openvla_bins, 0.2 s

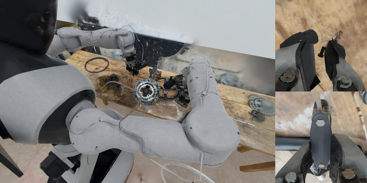R 264 63 685, 4 64 77, 71 -56 43, 18. L -26 -128 852, 20 77 61, -77 51 -38, 6. Camera 658, -1 -61 -79

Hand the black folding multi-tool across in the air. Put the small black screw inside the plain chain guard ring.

118 118 124 130 120 143 0 116 119 128 127 116 118 0
